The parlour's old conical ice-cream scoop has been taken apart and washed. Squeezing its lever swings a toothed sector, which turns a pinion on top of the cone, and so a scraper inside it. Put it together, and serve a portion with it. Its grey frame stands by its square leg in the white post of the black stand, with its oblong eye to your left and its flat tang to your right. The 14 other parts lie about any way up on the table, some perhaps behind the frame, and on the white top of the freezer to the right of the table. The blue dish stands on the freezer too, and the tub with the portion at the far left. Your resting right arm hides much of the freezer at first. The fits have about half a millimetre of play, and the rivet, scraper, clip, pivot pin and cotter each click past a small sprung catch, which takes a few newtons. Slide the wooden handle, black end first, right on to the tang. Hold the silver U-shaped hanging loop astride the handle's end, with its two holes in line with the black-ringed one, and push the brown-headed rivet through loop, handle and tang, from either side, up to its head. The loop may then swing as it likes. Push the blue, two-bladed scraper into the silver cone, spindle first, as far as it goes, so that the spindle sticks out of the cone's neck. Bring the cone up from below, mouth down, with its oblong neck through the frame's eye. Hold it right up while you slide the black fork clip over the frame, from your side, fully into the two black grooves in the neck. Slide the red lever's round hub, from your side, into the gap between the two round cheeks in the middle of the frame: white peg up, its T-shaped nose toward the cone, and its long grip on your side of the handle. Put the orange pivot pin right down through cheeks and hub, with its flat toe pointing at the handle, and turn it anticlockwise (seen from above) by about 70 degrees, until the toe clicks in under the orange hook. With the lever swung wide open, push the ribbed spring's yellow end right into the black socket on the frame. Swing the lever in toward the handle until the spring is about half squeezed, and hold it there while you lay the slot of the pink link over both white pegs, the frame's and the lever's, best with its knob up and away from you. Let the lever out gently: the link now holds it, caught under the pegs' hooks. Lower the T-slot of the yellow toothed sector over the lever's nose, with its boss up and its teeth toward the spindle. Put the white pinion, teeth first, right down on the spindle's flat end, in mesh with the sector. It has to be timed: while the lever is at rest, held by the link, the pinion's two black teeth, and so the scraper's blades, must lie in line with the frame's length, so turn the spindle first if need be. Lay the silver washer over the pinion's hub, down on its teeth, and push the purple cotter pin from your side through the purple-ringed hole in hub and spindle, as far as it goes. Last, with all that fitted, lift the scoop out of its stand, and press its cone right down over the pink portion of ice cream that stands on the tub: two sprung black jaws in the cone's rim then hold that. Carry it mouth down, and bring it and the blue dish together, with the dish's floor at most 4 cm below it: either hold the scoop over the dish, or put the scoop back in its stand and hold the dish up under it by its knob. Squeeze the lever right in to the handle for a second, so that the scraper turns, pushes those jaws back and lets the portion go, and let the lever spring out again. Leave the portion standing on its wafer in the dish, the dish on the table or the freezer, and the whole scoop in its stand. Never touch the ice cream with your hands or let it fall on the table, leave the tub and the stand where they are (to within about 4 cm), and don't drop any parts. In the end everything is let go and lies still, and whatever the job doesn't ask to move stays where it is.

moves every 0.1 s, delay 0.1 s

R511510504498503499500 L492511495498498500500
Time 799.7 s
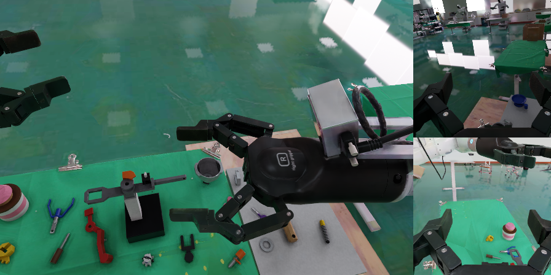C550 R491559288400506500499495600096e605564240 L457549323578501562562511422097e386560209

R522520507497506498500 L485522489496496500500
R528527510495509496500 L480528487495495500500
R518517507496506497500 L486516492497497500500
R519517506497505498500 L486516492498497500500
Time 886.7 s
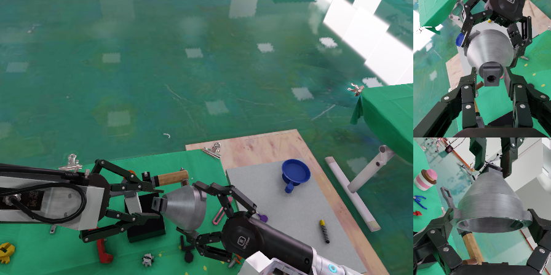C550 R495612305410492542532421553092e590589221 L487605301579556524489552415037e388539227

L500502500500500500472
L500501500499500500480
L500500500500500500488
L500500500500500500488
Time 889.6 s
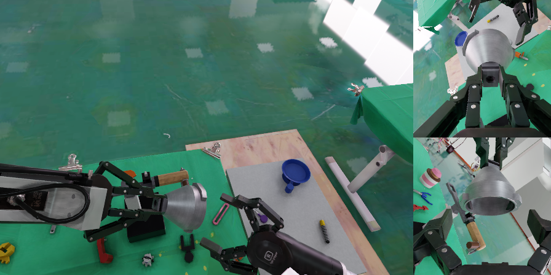C550 R506613299410492542531421553096e594586220 L487606301579556524489551415022e389540228

R502500501
hold
hold
hold
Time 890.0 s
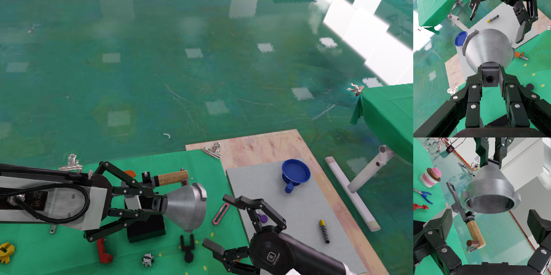C550 R507613299410492542531422553096e594586220 L487606301579556524489551415022e389540228

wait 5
L491505495504506504490
L481511491508512508490
L478514491509514510490
L480514491509514510490
L482515491509514509490
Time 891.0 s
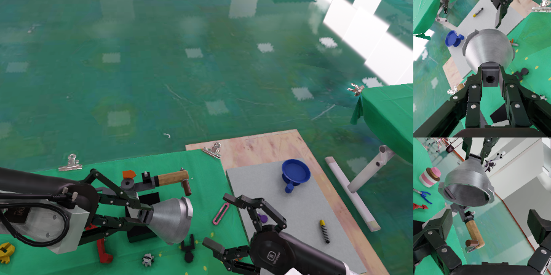C550 R507613299410492542532421553096e594586220 L481611298576562518472557422022e390538230

L481517491509514509490
L481518491508514509490
L481518491508515510490
L481519491508515510490
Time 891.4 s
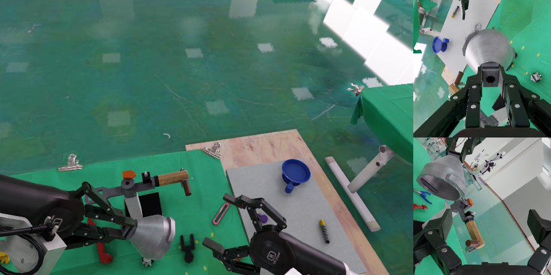C550 R507613299410492542532421553096e594586220 L472618293570571511447561441022e393537233

L482519492509515509490
L481520492509514509490
L480520492508514509490
L480520493508515509490
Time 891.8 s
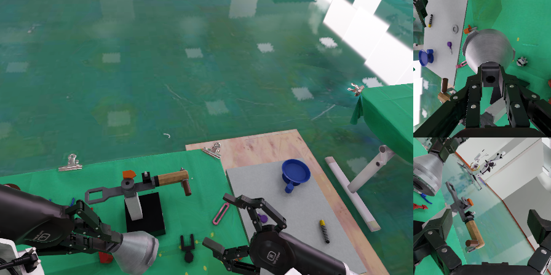C550 R507613299410492542532421553096e594586220 L466625290563578506430559460022e394536235

L480520494508515509490
L480520494508516509490
L480521494508516509490
L480521495508515509490
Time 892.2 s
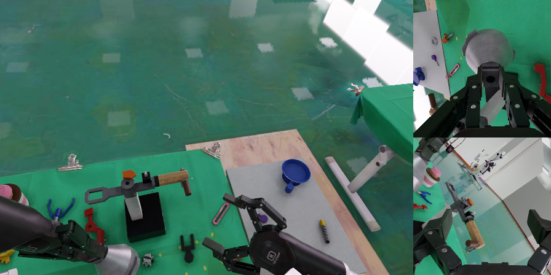C550 R507613299410492542532421553096e594586220 L456635287552585503415552488022e395536235

L480521495508515509490
L478521495507516509490
L478521496507516508490
L479521497507515508490
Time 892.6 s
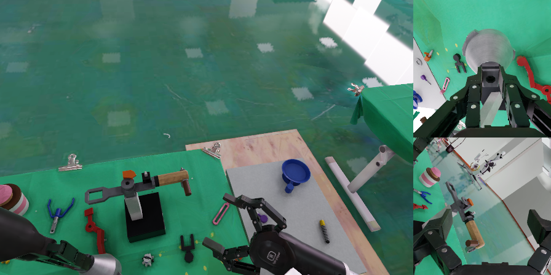C550 R507613299410492542532421553096e594586220 L448643285541591502410541514022e394537235

L479521496507515509490
L478521497508516509490
L478521497508517508490
L477522497507516508490
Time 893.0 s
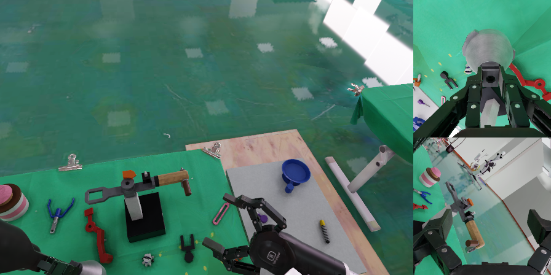C550 R507613299410492542532421553096e594586220 L441650283532595503411529535022e393538234

L478521497507516509490
L479521497507516509490
L479521498507516508490
L481520498507515507490
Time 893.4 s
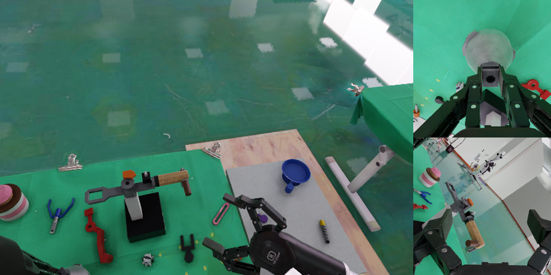C550 R507613299410492542532421553096e594586220 L431660282520598507421512560022e391540231

L484517499506513507490
L488512499504511505490
L494511500502506502490
L497511501
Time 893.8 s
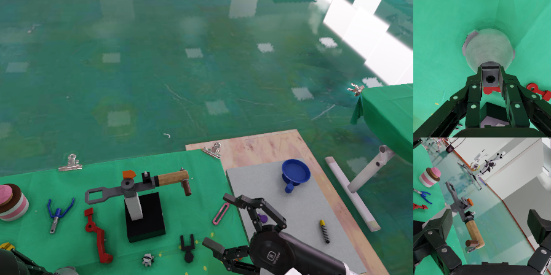C550 R507613299410492542532421553096e594586220 L426667281514598511432502573022e390543228

L499510500
L500505501
L500505501
L499507502
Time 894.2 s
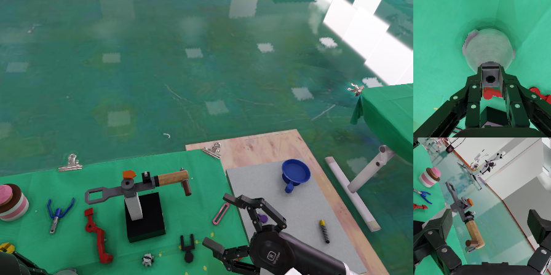C550 R507613299410492542532421553096e594586220 L425670281514598511432501574022e390544228

L500508501
L500508501
L500506501
L500503501
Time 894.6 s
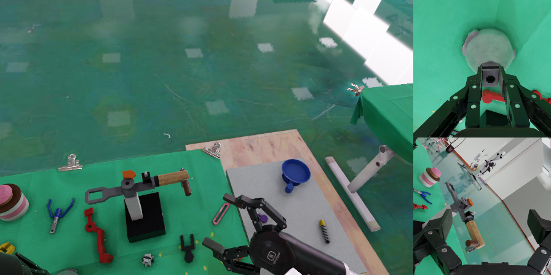C550 R507613299410492542532421553096e594586220 L425672281514598511432501574022e391546228

hold
hold
hold
L500500501501501501514
L500500501501501501513
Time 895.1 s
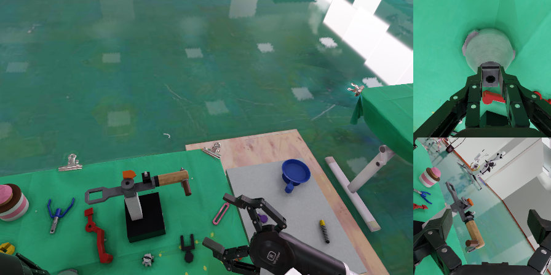C550 R507613299410492542532421553096e594586220 L425673281514598511432501574022e391546228

L500500500500500500510
hold
hold
hold
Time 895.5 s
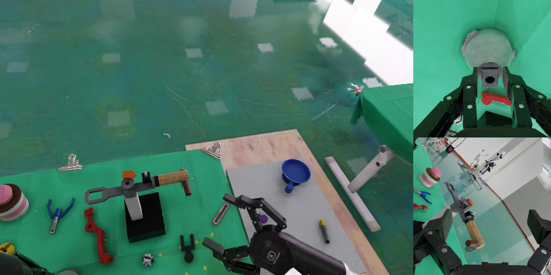C550 R507613299410492542532421553096e594586220 L425673281513598511433501574033e391546228

hold
L498484498
L496469496
L491475504503494500500
L490489511505488499500
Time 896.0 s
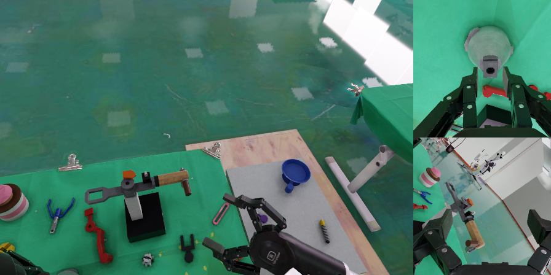C550 R507613299410492542532421553096e594586220 L424667280513598511433501574033e389543227

L487500518506485498493
L486504523506483498493
L484506526507482498495
L483506528507483498500
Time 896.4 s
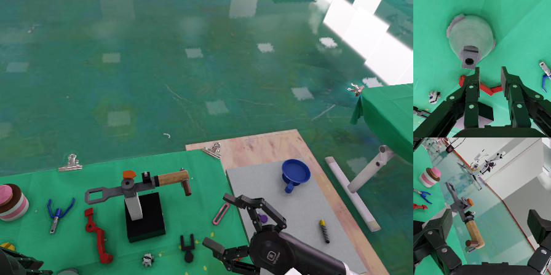C550 R507613299410492542532421553096e594586220 L419665288512597523417497555028e386543223

L482506528507483498500
L483505529507483498500
L483506528507483498500
L482506529507483498500
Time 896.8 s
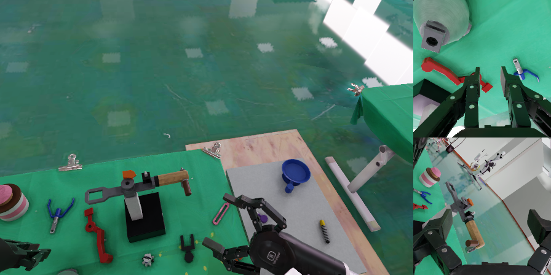C550 R507613299410492542532421553096e594586220 L413668298508594533406496535027e386546221

L484506528507484498500
L484506528507483498500e508519500
L486507525507484498500e509521500
L488507521506486498500
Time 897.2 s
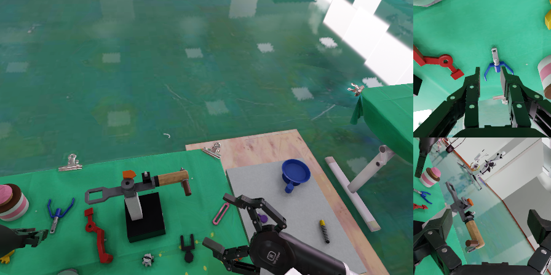C550 R507613299410492542532421553096e594586220 L406670311501589545400498506027e388553221

L492506514504490499500
L496507511502495500500
L498510508
L498510506501498500500
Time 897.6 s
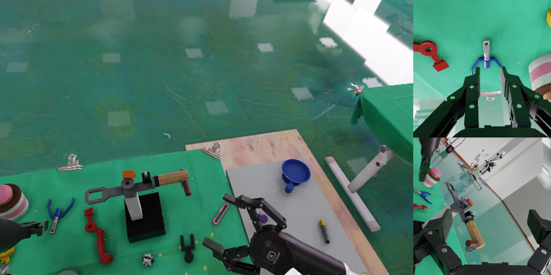C550 R507613299410492542532421553096e594586220 L403673316496587549400499494027e391557221

L500509504
L500507504
L499506505501499499500
L499507503
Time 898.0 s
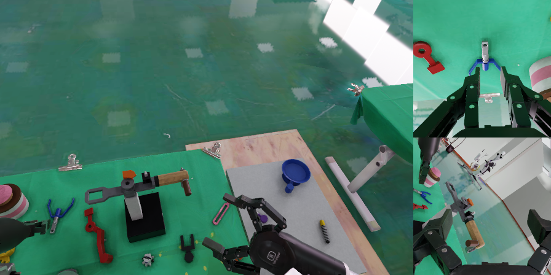C550 R507613299410492542532421553096e594586220 L402676318495587550400499492027e394560223

L499507502500498499500
L500504503
L501502502
hold
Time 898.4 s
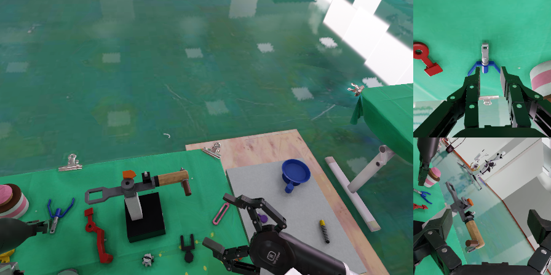C550 R507613299410492542532421553096e594586220 L402679319495587550400500491027e395561224

hold
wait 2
L503509502
L506519504498500500500
L507523505
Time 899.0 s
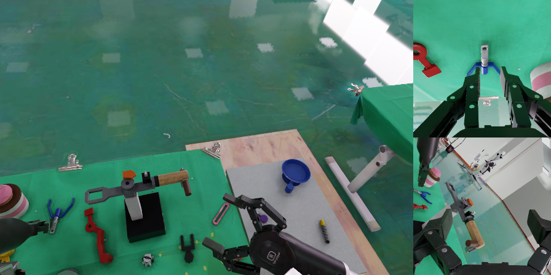C550 R507613299410492542532421553096e594586220 L402681320495587549400499490027e397562225

L504521508
L501516505
L501511503
L501504502500500500473
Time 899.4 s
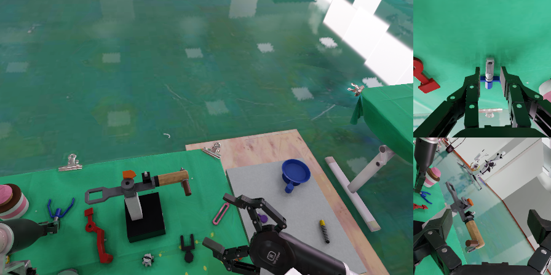C550 R507613299410492542532421553096e594586220 L403688322495587548400499491027e404566229

L500501501500499500473
L500500500500500500484
L501500500500501500491
L499500500500500500491
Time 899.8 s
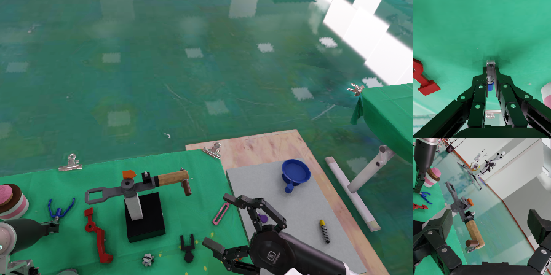C550 R507613299410492542532421553096e594586220 L403689323495587548400500491010e405567229

L498500500500499500491
L499492500
L500485500
L498475501
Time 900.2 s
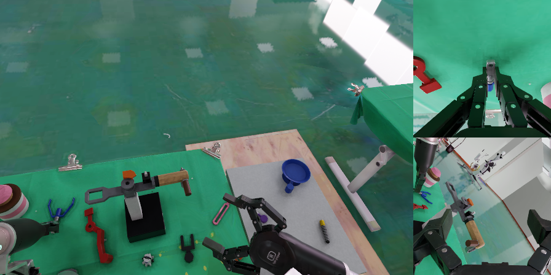C550 R507613299410492542532421553096e594586220 L404687323495587548401500489010e404566229

L497472499
L497482499
L498495499
L499501498
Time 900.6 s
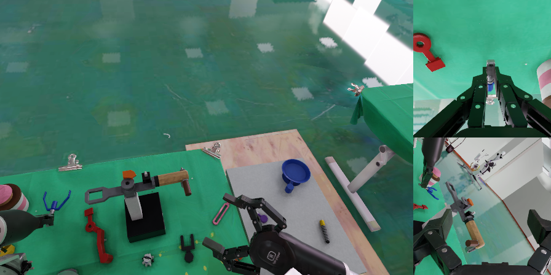C550 R507613299410492542532421553096e594586220 L404679323495587549401500490010e399561228

hold
L499501498
L499501498
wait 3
L506491511503506502491
L512483522506511504491
L512482524507509504491
L512482523507510504491
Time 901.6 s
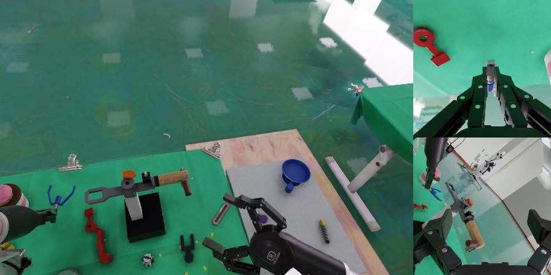C550 R507613299410492542532421553096e594586220 L406675328496585553400497499010e398560228

L514480524508512505491
L511483520506509504491
L513482519506510504491
L516478522508512505491
